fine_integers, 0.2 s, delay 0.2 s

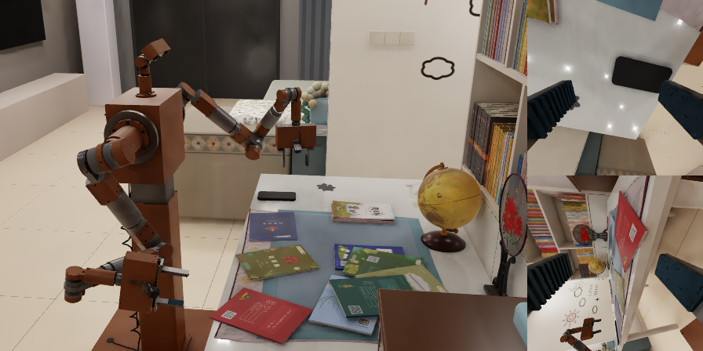R 211 -449 71, 98 13 -18, -18 -2 -98, 88. L 468 411 153, 1 0 -100, -97 -26 -1, 88. Base. Head 0 52. Camera 584 -1724 877, -11 93 -34, 99 11 0
21098,-44901,7097,-14060,12302,-10254,8754,46843,41144,15297,-24910,19099,-82,8784,0,0,0,3,9081

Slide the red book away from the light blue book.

22799,-44968,8494,-14506,12249,-9955,8774,46841,41140,15290,-24934,19079,-96,8759,0,0,1,2,9054
